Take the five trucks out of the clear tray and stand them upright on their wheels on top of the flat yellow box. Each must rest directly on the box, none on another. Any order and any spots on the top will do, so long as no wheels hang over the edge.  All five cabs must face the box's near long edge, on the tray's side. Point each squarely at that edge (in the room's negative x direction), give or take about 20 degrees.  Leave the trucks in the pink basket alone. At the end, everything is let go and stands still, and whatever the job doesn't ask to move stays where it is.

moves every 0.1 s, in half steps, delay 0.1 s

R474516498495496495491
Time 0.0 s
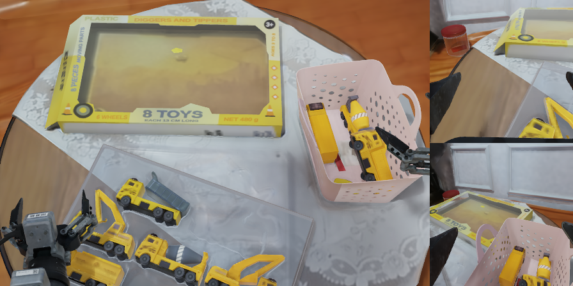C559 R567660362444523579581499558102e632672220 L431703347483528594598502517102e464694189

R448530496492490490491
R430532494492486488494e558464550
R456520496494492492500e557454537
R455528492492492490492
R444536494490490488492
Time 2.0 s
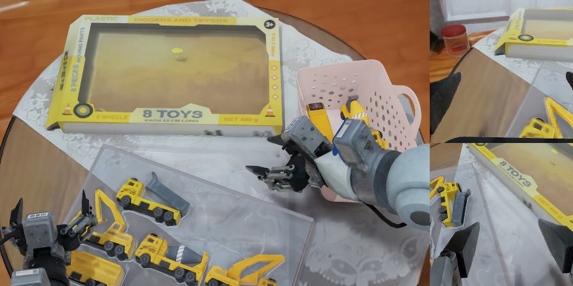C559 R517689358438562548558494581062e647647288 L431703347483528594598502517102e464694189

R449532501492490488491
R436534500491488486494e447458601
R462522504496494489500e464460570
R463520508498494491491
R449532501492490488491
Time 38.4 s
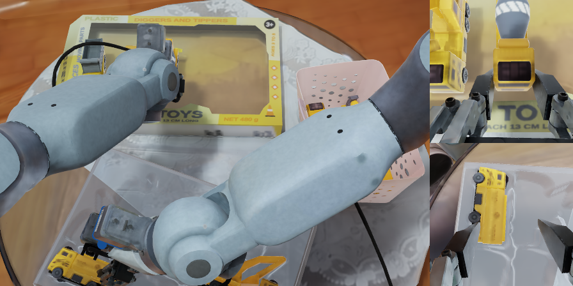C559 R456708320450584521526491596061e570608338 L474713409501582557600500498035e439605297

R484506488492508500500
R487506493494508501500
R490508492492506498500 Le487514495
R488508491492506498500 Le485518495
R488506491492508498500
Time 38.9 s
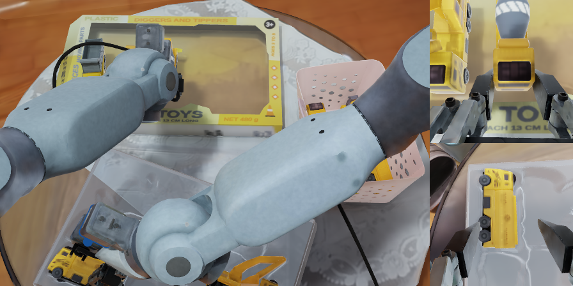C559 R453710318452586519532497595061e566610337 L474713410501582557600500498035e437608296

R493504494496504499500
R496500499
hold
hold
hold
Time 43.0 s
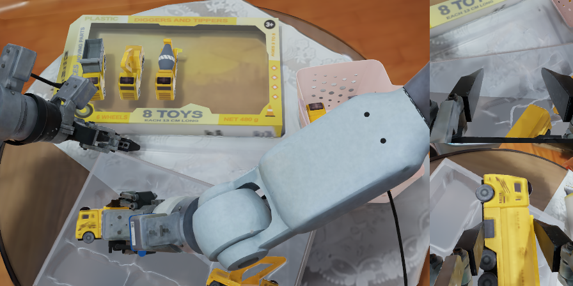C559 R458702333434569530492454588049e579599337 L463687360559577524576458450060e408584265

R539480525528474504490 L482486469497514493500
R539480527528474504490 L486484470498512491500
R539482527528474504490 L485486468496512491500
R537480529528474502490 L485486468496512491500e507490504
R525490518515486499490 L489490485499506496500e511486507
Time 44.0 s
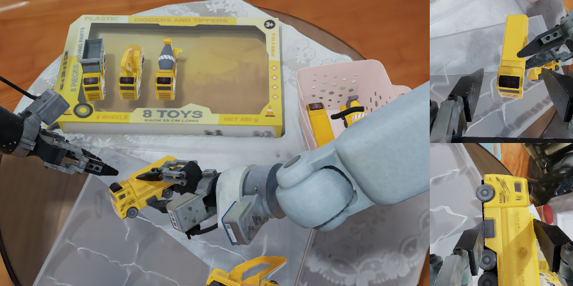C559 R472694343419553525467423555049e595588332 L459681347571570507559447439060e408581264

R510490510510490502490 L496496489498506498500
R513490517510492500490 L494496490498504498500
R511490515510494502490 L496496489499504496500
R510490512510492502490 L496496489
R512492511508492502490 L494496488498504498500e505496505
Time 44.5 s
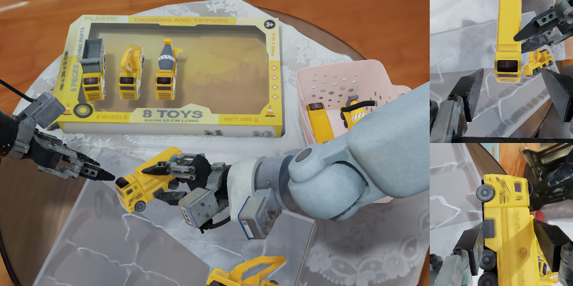C559 R474692345416550523464419546049e597586331 L458680344573568503555445438060e408582265

R508492512506496501490 L496496491e507494506
R504494509
R499494504
R500494502 L502496502
R500496502 L502496502
R499496504
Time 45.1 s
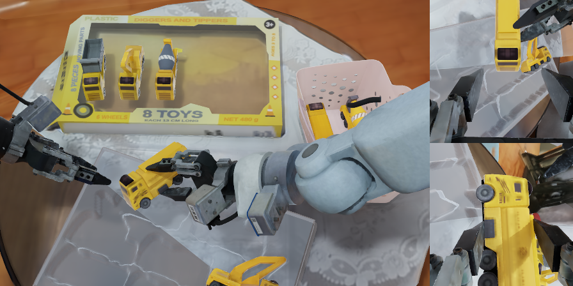C559 R476692346416549522464417543049e598585331 L457680343573568502554444437060e409582265

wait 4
L518520500
L538542502
L552554497498502500496
L550552495
L538538496498502500491
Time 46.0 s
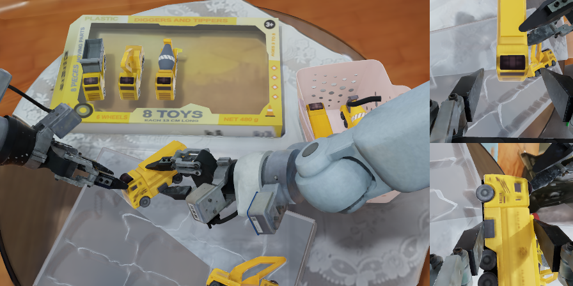C559 R476691347415548522464417543049e598585331 L464688344573568502554444437058e410584268

L530526496498500500493
L516512500500500500460e496514501
L507506497500502498460e495510497
L502502498500500498461
L500502498500500500466
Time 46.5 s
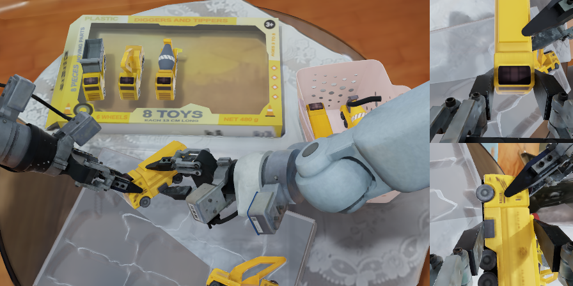C559 R476691347415548522464417543049e598585331 L468692344573568501553444437035e410587270

L500502498500500500466
L500502498498500500466
R500500500500500500516
R500500500500500500516
R500500500500500500514
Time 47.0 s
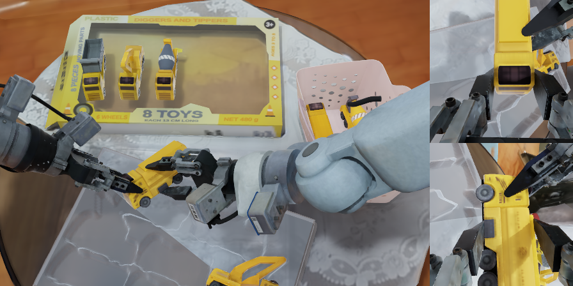C559 R476691347415548522464417543055e598585331 L468692343574568501553443437035e410587270

R500500500500500500505
hold
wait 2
R512492494
R523484489
R542482485494504499500 L512506527505488507490
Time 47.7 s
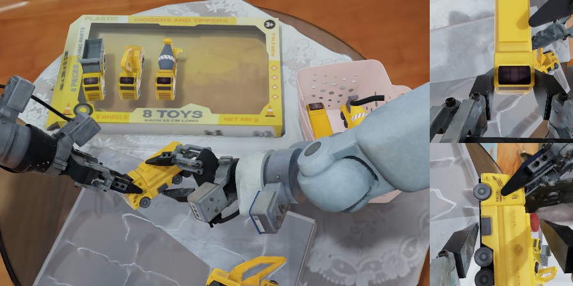C559 R477690347415548523464417542064e600584330 L468692343574568501553443437035e410587270

R555480484486508497500 L525514555509476516490
R538486486488506499500 L529504537506484512490
R535490491484510500500e552502477 L531502536506486510490
R546494494474518498500e564504471 L527512555509476516490
R533490497482512500500 L527504537506484512490
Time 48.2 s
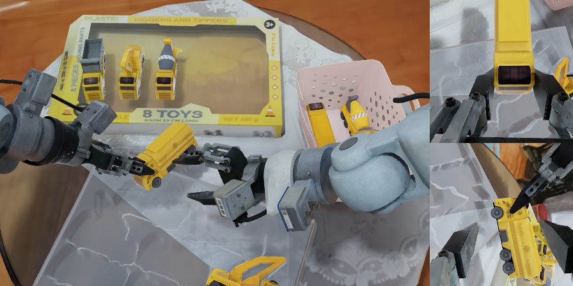C559 R488687345418552524467424556064e612581324 L472696355563576518570454446035e412585271

R528490496484510500500 L531504536506486510490
R543496499476518497500 L526512557509476516490
R533494499482512498500 L529506537506486512490
R531492499482512498500e541506472 L531506536506486510490
R541496499474518498500 L524512557509474516490
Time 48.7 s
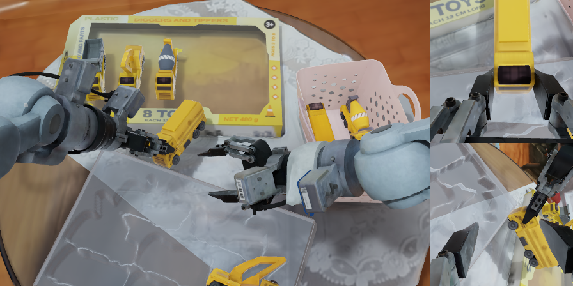C559 R497685345422558524475435572064e623581317 L478698367550581532583466456035e416583275

R529492500484512500500 L529508537506484512490
R529492498484512500500 L531508536506486512490
R542498497474518498500 L522514556509476516490
R531496501482512498500 L530506540506486510490
R530494503482512498500 L526508541506484510490
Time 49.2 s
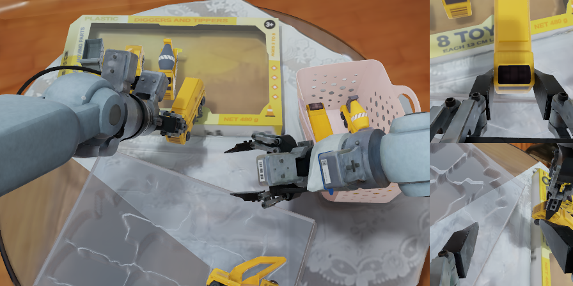C559 R506684345426563523485451586064e633582309 L484701379532584545594479471035e425584283

R543496501476518499500e543518465 L517512561509474516490
R532496503484512498500e535520471 L528508541506484512490e524534530
R528494502484512498500 L523508544506484512490e519546527
R534492504478516499500 L515514561507476514490
R532494505482514500500 L531510554508484510490
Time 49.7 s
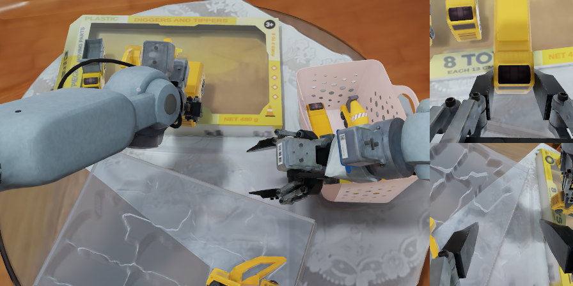C559 R515683345429568520496468595064e640585303 L487704391512584553599493489035e433590291

R530496505484512498500 L520512550505490507490e527552527
R530498503484512498500 L501516551503490505490e514562520
R528496504486510499500 L506516548504490501490
R522498503488508499500 L508512539503494503490
R514498503492506500500e512514490 L503506525
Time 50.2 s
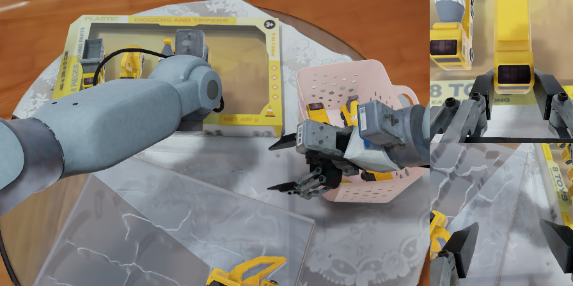C559 R522681346432571517506482598064e646587297 L492708403503582557600499497035e441602298

R514500501492506500500e513516489 L498508518e495542503
R515498499490506500500 L496512518e490548500
R516498500490506498500 L499514512
R514498503492506498500 L495510513
R514500501492506500500 L499508514
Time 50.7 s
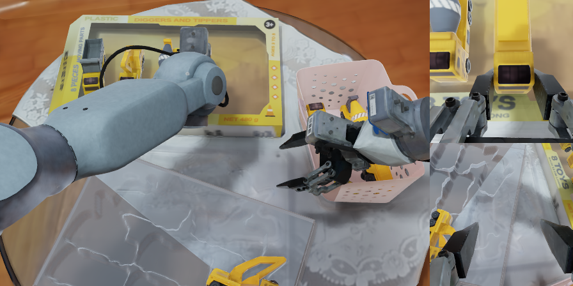C559 R526681347433573515511490599064e648589294 L492711407502582557600499498035e443609299

R515500499492506500500 L499510512e500532500
R515500499492506500500 L500510510e496536499
R508500500 L499508506
R504500501 L498506500
L497506497
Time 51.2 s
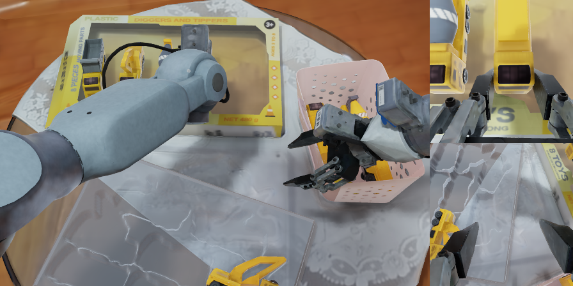C559 R528681347434574514516495599064e650591292 L492712410502581558600499498035e443614299

L497506497
L497506497
L497506495
L499504496
L498504498
L498504498
L498504498
R522498501486510499500 L498504498500498502522
R543496501474518498500 L498504498500498502522
R551490511472522498500 L498504498500500500518
R551490511472522498500 L502494502500500498505
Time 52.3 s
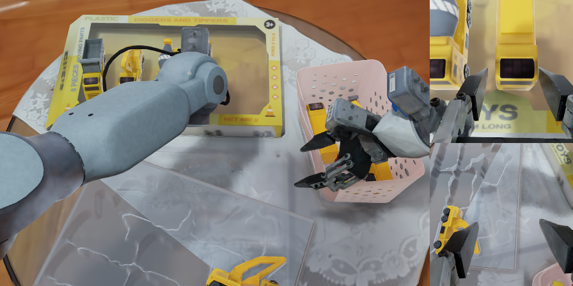C559 R534680346436576509524509597064e651592290 L492714409501582557600500498053e443614299

R549490511474520498500 L501468486e474498488
R545492510476520499500e501482486 L499444469e455486480
R531494509484514498500e493464494 L508450473
R519500506495506497500 L517464459500514498500
R505500503 L516474440500526500500
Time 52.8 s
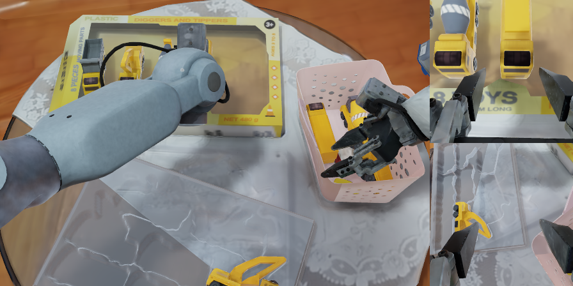C559 R544678348438578503538527588064e653591286 L492706403502582557600499497055e436612296

Re485460505 L506482454500520502500
Re478446507 L511492453500524502500
R506502501 L517496442500534502500e456486470
R504504501 L509502432498538502495e453482465
Re476450507 L515502432498538500495
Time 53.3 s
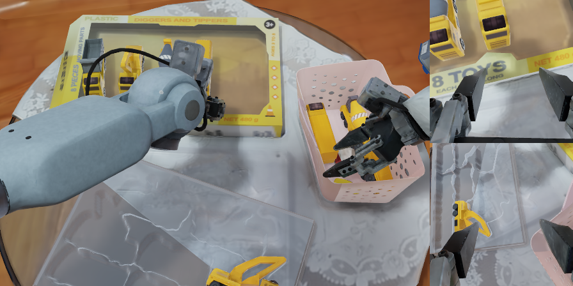C559 R544679348438579503539527588064e650585287 L494704390515582555596501472055e425606289

Re467434509 L513502433500538502495
R506502499 L513504435500538502500
L513504433498538502500e482462478
Re476462505 L509502434498538502500e488456481
Re474456506 L508500438499538504495
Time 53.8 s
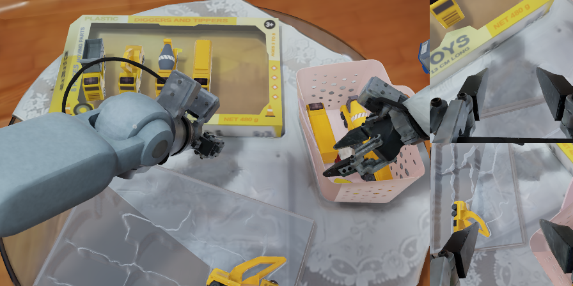C559 R544678348438578503539527588064e648579288 L498705373533583545580501440050e418600282

L506504438499536504495
L511502435500536502495
L511502435500536500500
Re485476505 L510502437500538500500
Re485478505 L510504437498538502500e500478492
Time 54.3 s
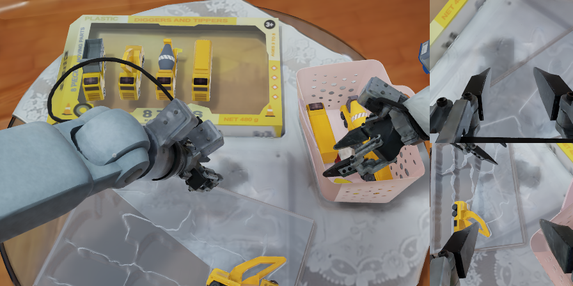C559 R544678348438578503539527588064e645575288 L501705357544584531555502417044e415594278

L510502437498538502495
L510502439500538502495
L510504437500536502495
L513504435500536502500
L513502435500538502500
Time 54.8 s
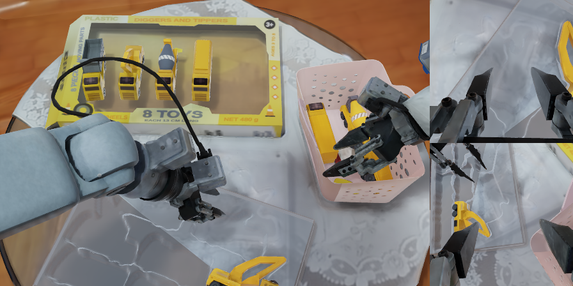C559 R544678348438579503539527588064e644572289 L503706341551585514524502403039e415590277

L513502435498540502500e500500500
L512502437498538502495e500504502
L516500438500536500495
L513502441500536502495
L511502449500530502500
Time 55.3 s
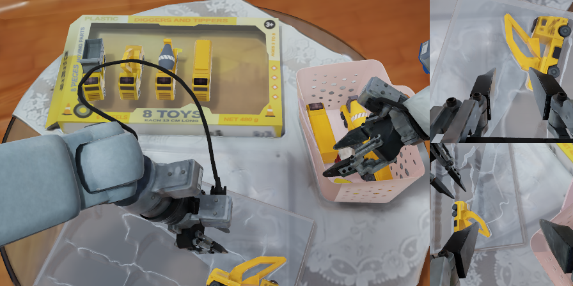C559 R544678348438579503539527588064e643572289 L506707324551586495489501401034e416589277

L509502461500524500500
L504500474498514500500
L504500480500510502500
L504500480500512502500e500506502
L505500477500514500500e498508502
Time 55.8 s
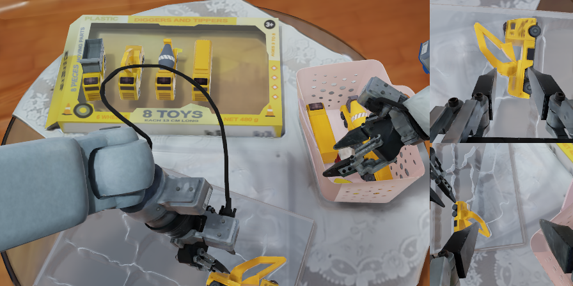C559 R544678348438579503539527588064e643572289 L507708316548587486473500404032e418587279

Re493492503 L506500483500510498500
Re493492503 L506500483500510500500
L504500482500510500500
L506498483500510500500
L503498486498508500500
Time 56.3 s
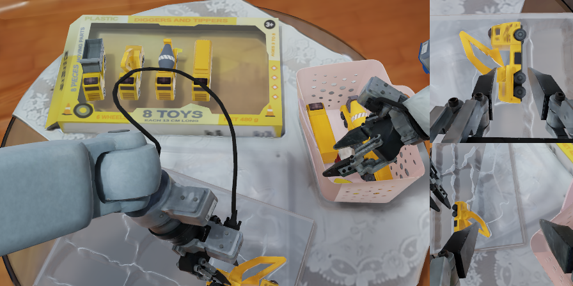C559 R544678348438579503539527588064e643571289 L508708312547587482465500406032e418588279

L504498493
hold
hold
hold
L513526495
L529550488
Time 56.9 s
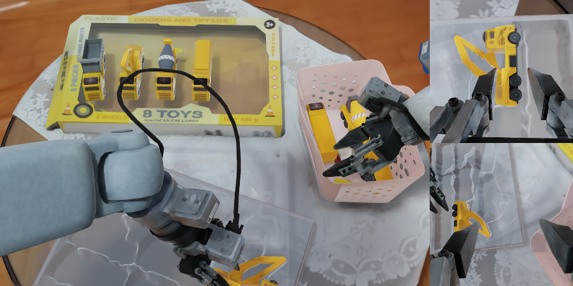C559 R544678348438579503539527588064e643571289 L509709311546586481462499407032e419589280

L533558481
L526552483
L514542491
L507534495e498532508
L504530499e497530503
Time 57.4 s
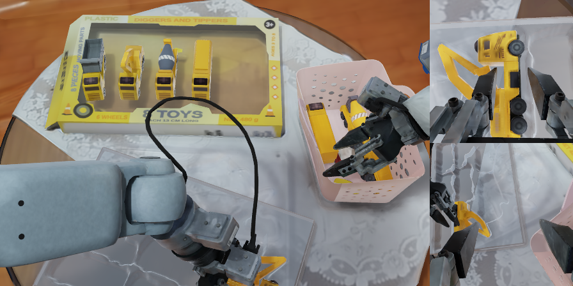C559 R544678348438579503539527588064e643571289 L515721308546586480462499408032e423596286

L509526498
L506516501502498500468
L502506500502498500468
L500500498500500500480
L500500498500500500485
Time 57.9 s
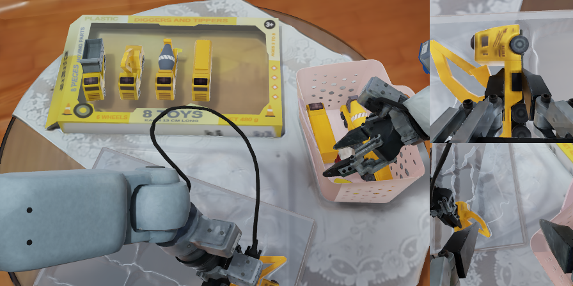C559 R544678348438579503539527588064e643571289 L516725308546587481463500407016e423600287

L500500500500500500485
L500500500500500500484
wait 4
L500488500
L500478500
L500466500
L502460500
R495502503495502503500 L504446511505502497490
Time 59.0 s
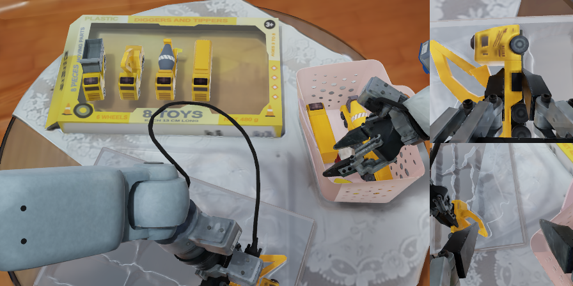C559 R544678348438579503539527588064e642571289 L515721307546587481463499407016e422598285

R491502504493504505500 L504432519510502494490
R494502507495504503500 L502450517510502494490e475486474
R492502506495504503500 L502466529517504489490e469504473
R490502506493506505500 L504472546526506485490
R490504506491508504500 L505472559531506482490
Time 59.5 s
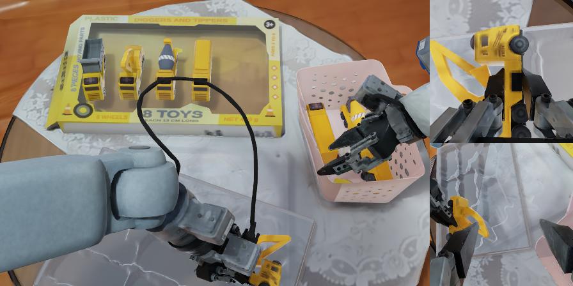C559 R542679348435576501541533585064e642572291 L515710313551586489460512409016e416594279

R490504508491508504500 L504472556531508482490
R490504510491506504500e485496519 L502474556531506482490
R490504508491506504500e483494519 L501476558531506482490e469528473
R490504508491506504500 L502478556531506482490e471534475
R490504508491506504500 L503476560531506480490
